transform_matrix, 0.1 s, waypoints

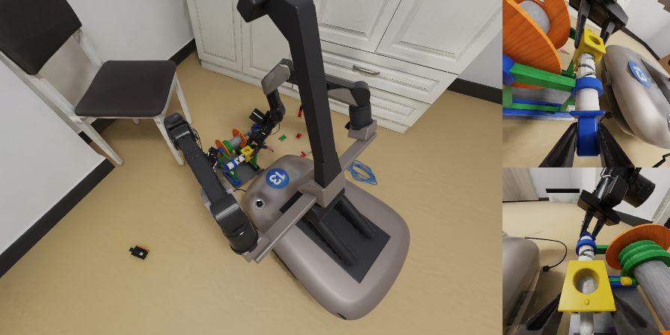R 276 -12 196, 5 76 -65, 100 -7 0, 44. L 289 140 187, -47 -49 -73, -86 7 51, 22. Camera -182 429 1061, 38 -38 -85, -71 -71 0
right matrix: 0.046 0.997 0.054 0.276 0.646 -0.071 0.760 -0.012 0.762 -0.001 -0.648 0.196; gripper: 0.044
left matrix: 0.199 -0.859 -0.472 0.289 -0.868 0.068 -0.491 0.140 0.454 0.508 -0.732 0.187; gripper: 0.022

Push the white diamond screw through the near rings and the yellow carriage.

right matrix: 0.044 0.997 0.057 0.276 0.643 -0.072 0.762 -0.013 0.764 0.003 -0.645 0.196; gripper: 0.000
left matrix: 0.191 -0.865 -0.465 0.289 -0.862 0.078 -0.501 0.123 0.469 0.496 -0.730 0.189; gripper: 0.018
